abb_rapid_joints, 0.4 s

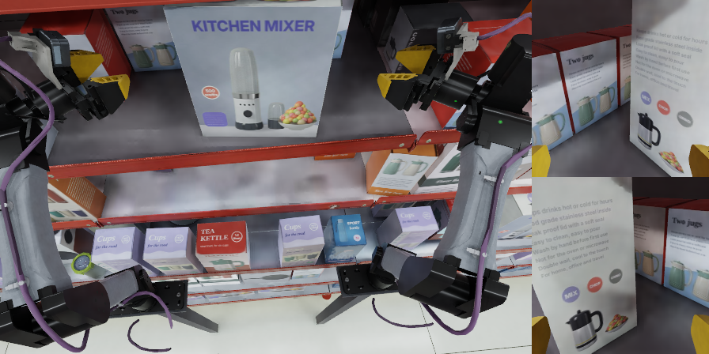R joints -27 64 83 -29 -76 -6, 277 -271 468, 65 76 -4, 75 -66 -6, 78. L joints 16 68 87 -25 63 5, 309 244 480, 68 -73 -5, -73 -68 0, 78. Camera -155 -6 840, 51 -3 -86, -8 -100 -2
T_ROB_R: MoveAbsJ [-26.9,63.9,83.4,-29.1,-75.7,-5.9], vmax, fine, tool0;
T_ROB_R: g_MoveTo 77.6;
T_ROB_L: MoveAbsJ [16.0,67.9,87.1,-25.0,62.9,5.0], vmax, fine, tool0;
T_ROB_L: g_MoveTo 77.5;

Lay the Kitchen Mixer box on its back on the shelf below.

T_ROB_R: MoveAbsJ [-20.5,69.3,81.2,-13.7,-86.5,-1.3], vmax, fine, tool0;
T_ROB_R: g_MoveTo 72.2;
T_ROB_L: MoveAbsJ [7.9,77.0,86.9,-11.7,76.3,1.5], vmax, fine, tool0;
T_ROB_L: g_MoveTo 71.9;
